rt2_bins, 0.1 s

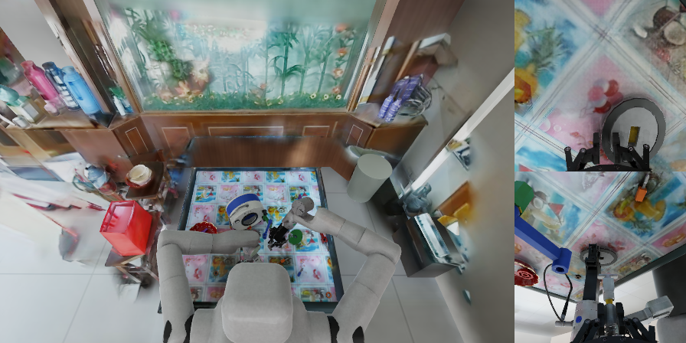R 356 -55 207, -26 44 -86, -79 -61 -7, 15. L 318 49 22, 0 0 -100, -70 72 1, 16. Camera -72 14 1237, 64 0 -77, 2 -100 1

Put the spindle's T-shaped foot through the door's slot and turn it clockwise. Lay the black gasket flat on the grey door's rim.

0 128 128 128 128 128 128 255 128 128 128 128 128 128 202
